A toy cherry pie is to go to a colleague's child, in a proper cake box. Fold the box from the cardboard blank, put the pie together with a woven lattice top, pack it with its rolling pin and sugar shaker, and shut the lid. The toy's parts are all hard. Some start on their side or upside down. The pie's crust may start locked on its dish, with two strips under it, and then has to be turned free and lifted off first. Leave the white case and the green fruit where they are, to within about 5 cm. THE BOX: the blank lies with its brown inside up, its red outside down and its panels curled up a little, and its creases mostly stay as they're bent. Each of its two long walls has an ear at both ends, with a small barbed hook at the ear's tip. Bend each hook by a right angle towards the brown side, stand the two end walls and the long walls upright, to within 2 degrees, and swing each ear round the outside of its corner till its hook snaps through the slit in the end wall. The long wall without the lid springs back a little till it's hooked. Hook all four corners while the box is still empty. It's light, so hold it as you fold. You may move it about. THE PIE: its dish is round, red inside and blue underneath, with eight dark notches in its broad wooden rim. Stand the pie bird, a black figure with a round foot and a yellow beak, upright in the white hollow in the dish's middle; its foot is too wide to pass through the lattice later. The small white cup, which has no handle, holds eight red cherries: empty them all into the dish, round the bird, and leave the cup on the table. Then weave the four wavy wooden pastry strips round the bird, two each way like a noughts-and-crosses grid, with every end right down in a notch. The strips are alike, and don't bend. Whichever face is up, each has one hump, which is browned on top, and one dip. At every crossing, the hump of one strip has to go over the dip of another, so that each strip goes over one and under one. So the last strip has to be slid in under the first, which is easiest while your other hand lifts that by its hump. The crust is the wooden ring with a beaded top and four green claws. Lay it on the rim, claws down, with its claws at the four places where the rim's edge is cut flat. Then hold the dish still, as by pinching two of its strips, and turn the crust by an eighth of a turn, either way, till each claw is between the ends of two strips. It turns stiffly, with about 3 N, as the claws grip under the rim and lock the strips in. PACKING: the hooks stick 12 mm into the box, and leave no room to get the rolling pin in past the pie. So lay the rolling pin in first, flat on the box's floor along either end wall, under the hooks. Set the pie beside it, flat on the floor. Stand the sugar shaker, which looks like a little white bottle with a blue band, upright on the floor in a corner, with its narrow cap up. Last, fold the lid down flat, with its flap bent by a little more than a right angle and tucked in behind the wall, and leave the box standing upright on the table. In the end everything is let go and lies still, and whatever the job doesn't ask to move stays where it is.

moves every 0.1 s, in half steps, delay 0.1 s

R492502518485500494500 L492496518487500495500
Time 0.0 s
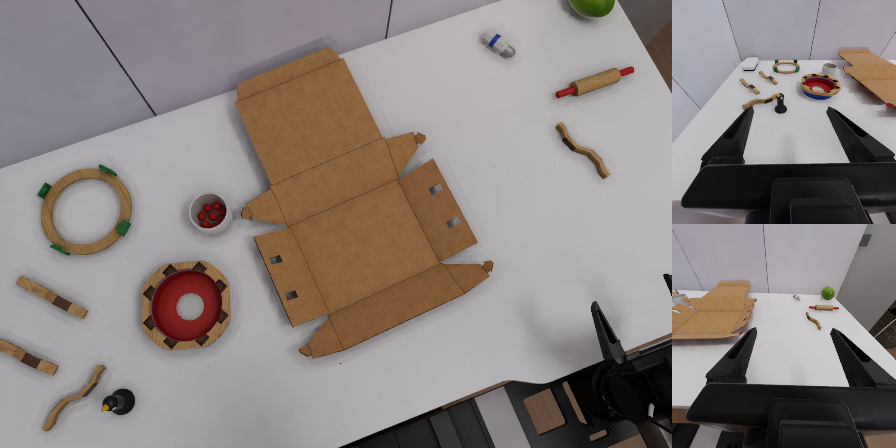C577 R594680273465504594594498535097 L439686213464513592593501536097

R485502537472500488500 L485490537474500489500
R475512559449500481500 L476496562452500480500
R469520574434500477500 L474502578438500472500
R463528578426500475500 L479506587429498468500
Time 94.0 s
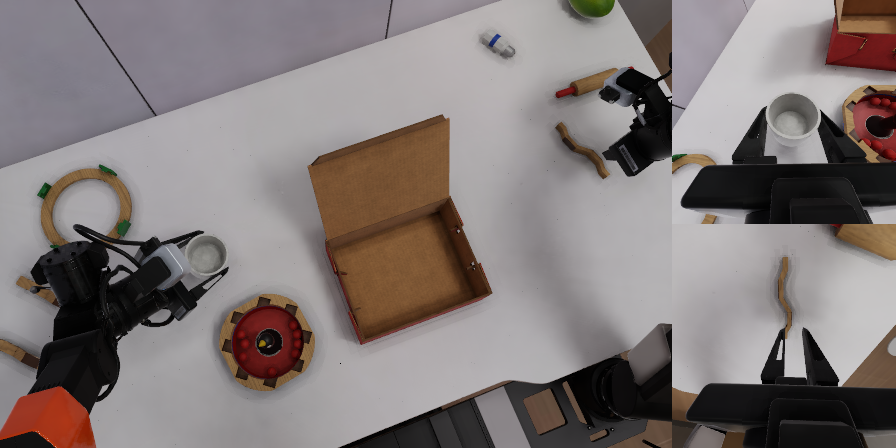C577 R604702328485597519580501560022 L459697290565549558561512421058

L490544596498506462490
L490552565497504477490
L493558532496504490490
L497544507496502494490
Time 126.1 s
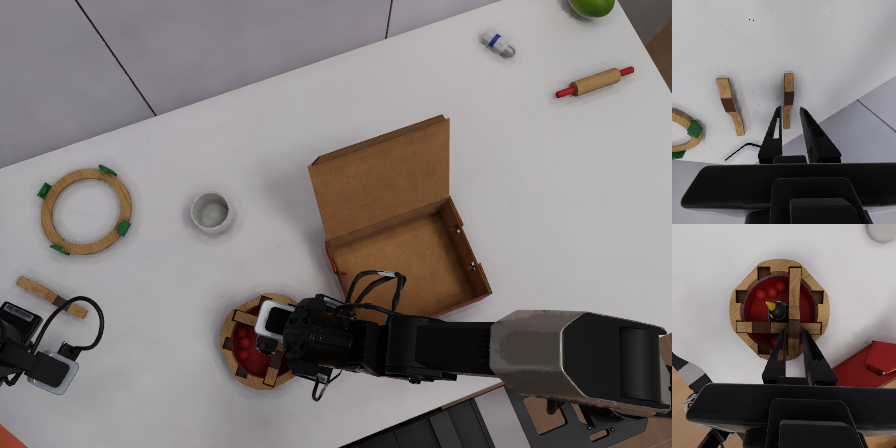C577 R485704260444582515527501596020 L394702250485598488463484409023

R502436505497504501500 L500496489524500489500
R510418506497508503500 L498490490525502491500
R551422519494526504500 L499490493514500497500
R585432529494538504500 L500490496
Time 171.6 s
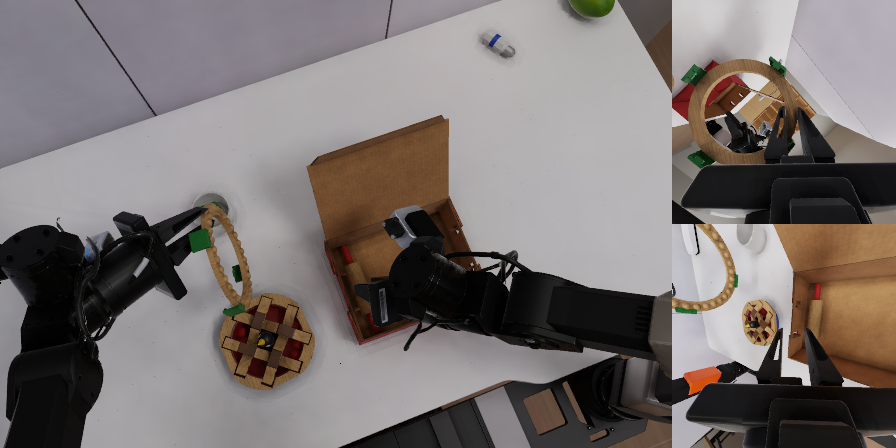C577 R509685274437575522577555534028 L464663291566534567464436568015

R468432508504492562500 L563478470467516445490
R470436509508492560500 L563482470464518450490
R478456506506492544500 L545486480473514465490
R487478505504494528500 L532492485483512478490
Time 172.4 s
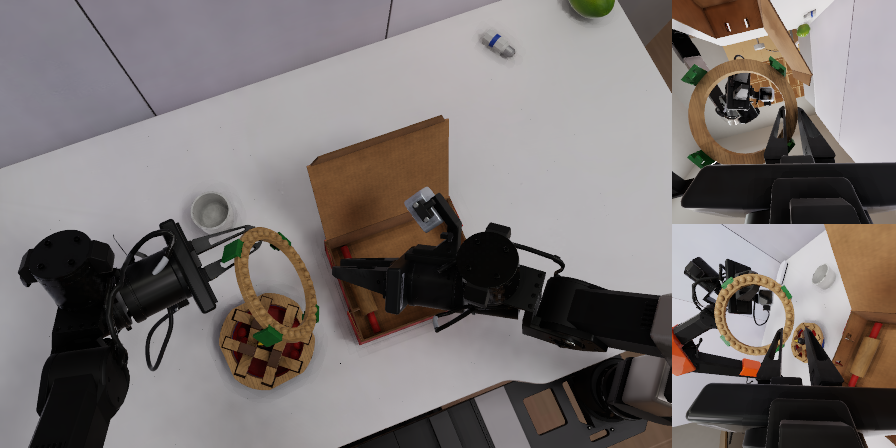C577 R501669276407532518537583542028 L479657285585517549454479586015

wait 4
R492502492493504497500
R482504486487508495500
R471508481487506495500
R465512485487506495500
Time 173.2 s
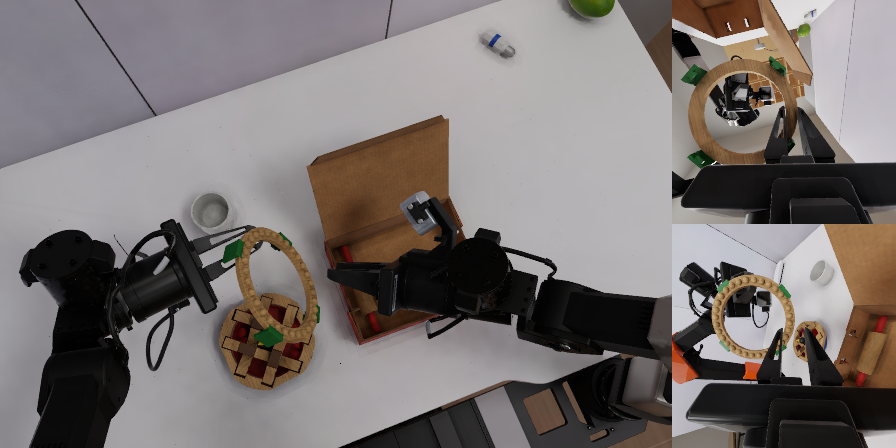C577 R499670275408535519540585535028 L479657285585517549454479586015

R466516494491504496500
R465514501
R475512503
R484510502
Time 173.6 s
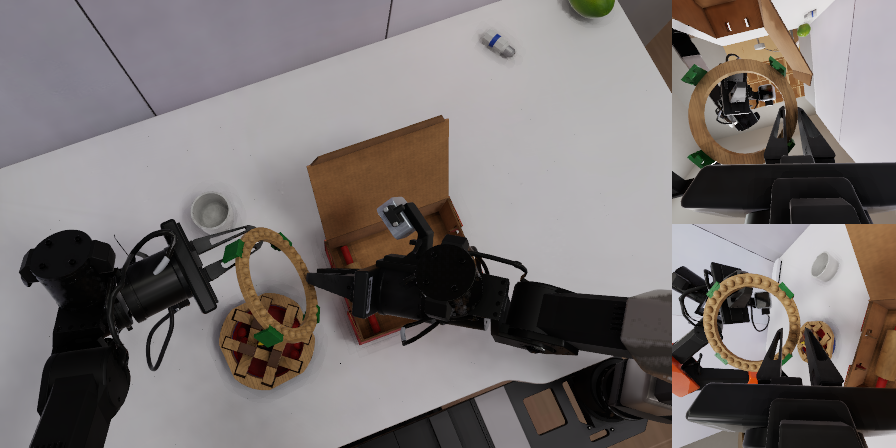C577 R493672274410538520542586530028 L479657285585517549454479586015

R491506501502498501472
R496500500502500501472
R498498499500500500486
R498498499500500500486
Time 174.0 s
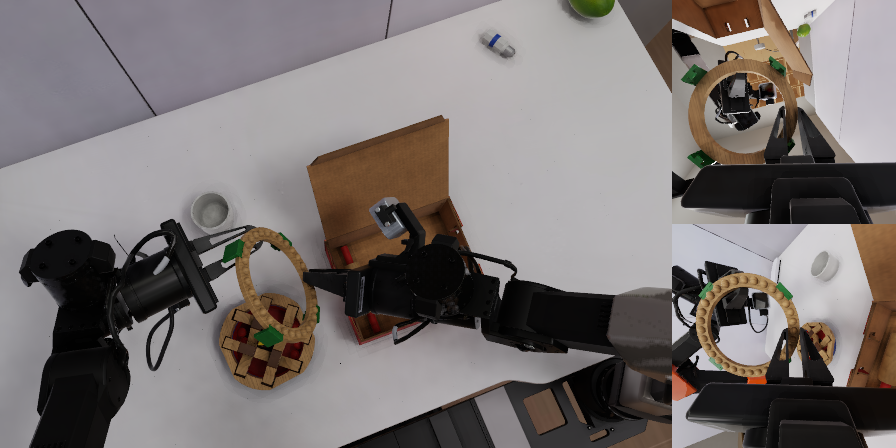C577 R491673275410538520543585530015 L479657285585517549454479586015

R498498499502500501486
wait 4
L500500500500500500514
L498500499500500500514
L496500498500500500511
L492500499
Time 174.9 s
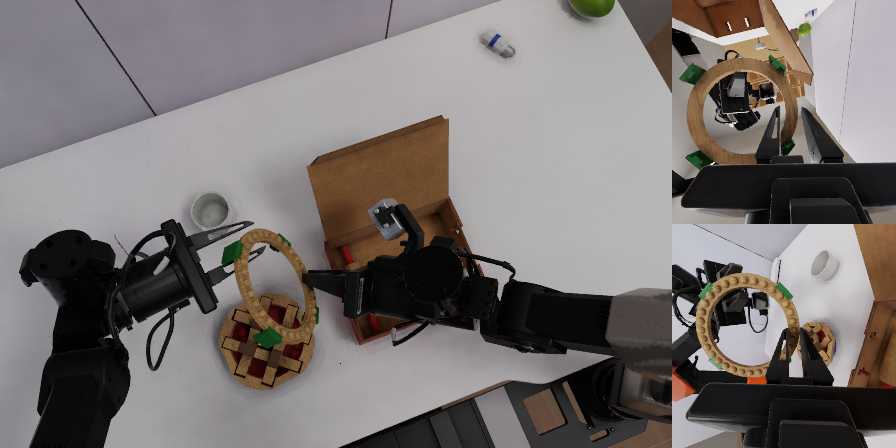C577 R491673274410538520543585530015 L479657284586517549455479587027

L473494487502498501500
L453486478
L432482465505496504500
L422482459507496505500
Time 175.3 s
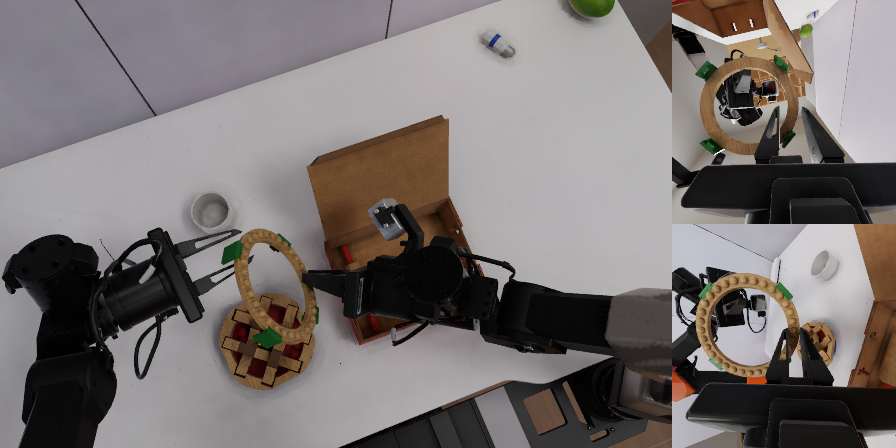C577 R491673274410538520543585530015 L474657281586517548456479587028

R510498476502498494490 L443492472524498521500
R518498451506496490490 L464504487542500539500
R527494416510492487490 L484512491548506546500
R530490398512490486490 L488514488547510548500
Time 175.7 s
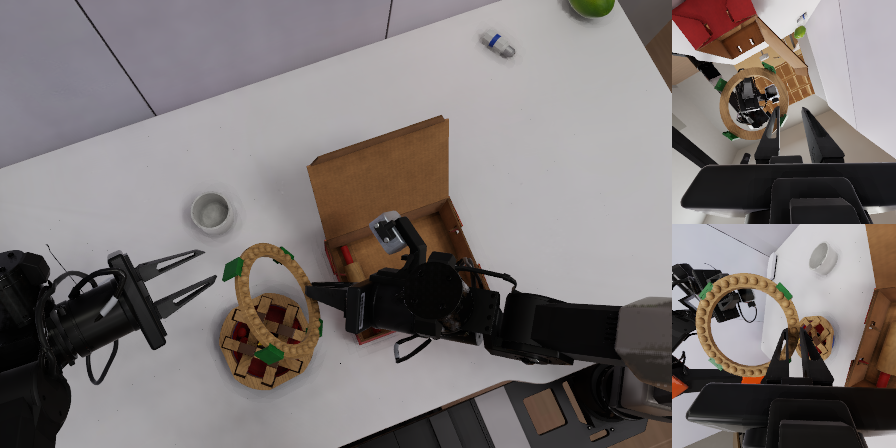C577 R493674269412542520547582533015 L466657276584522550465452580028

R524486402518484484490 L489514489545512547500
R517484418526482480490 L489514489543514546500
R499488450533476468490 L489516489543518548500
R488496467537466457490 L489518489543520548500
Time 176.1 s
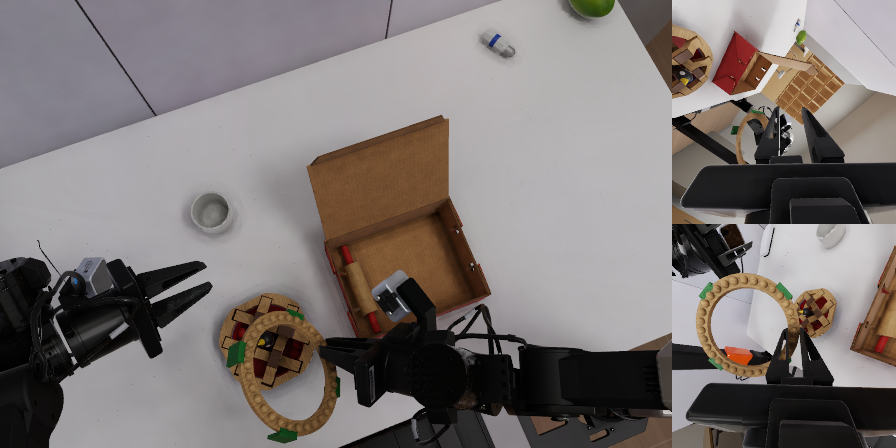C577 R497673252417553519554567550015 L465660273580533550495420560028

R478502484539464453490 L491520490543524548500
R477512488538462451490 L492520488541526547500
R474518500536460450490 L493518491539530547500
R472526510533458451490 L491518490539532547500
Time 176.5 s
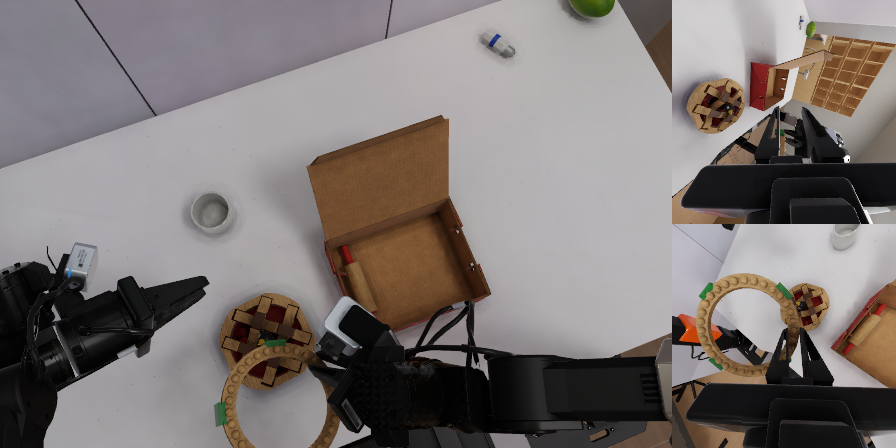C577 R494671249432571516551531580015 L463664270576544548534410528028

R466544534522470464490 L491520490537534546500
R464560554513484475490 L494520489535536545500
R466576577508490480490 L493520491536540543500
R465578583508488482490 L493520491536544543500
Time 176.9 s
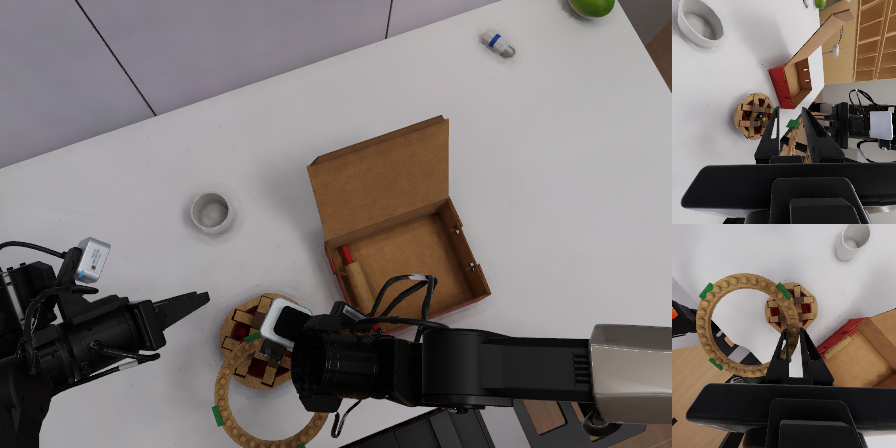C577 R488677256444582516537507593015 L462667268571555543565425489028

R468578582506492485490 L491522490532546542500
R470578572504492486490 L494522489533548540500
R483574541502496490490 L493522491532550537500
R496568516 L494522489529552538500
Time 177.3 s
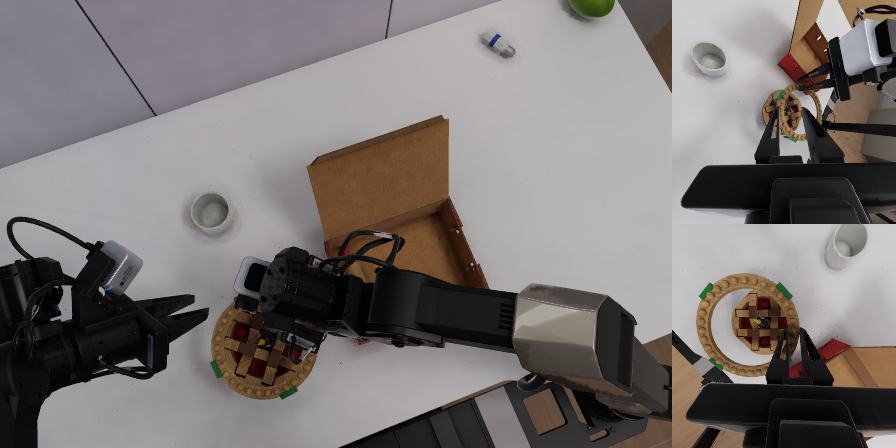C577 R482689271450585516531500595015 L461671265567565536572455447028

R505550498 L493522491528556536500
R505528498 L494522489529558534500
R501512498 L491522490528560531500
R503504499 L492522488527562529500
